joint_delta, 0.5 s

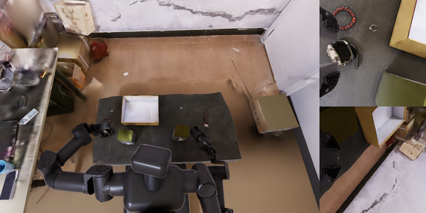R joints 51 -15 -25 -134 7 -3 34, 318 -286 253, 84 38 -40, 54 -72 44, 0. L joints -35 79 -66 -104 17 26 -38, 363 400 91, 17 -20 -97, -96 -27 -11, 40. Camera 62 -24 1437, 35 -2 -94, -3 -100 1

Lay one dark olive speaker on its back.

R546465602480623438381500 L559574474412497444679460
